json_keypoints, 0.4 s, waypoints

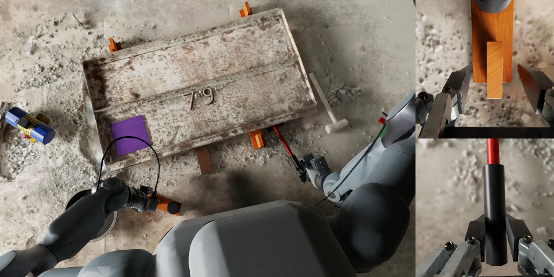R 154 -341 27, 29 8 -95, 27 -96 0, 22. L 152 266 46, -14 -22 -97, -85 53 0, 51. Camera 140 43 1331, 16 -3 -99, -21 -98 0
{"right": {"points": [118.7, -350.7, 141.2, 148.2, -320.3, 26.9, 159.6, -360.7, 26.8]}, "left": {"points": [168.6, 292.4, 162.1, 122.3, 285.0, 46.0, 182.4, 247.4, 46.1]}}

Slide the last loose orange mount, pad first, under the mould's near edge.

{"right": {"points": [113.5, -351.7, 139.6, 144.1, -332.0, 24.8, 149.6, -351.3, 24.7]}, "left": {"points": [168.6, 292.7, 162.4, 144.4, 272.0, 46.3, 161.3, 261.3, 46.4]}}
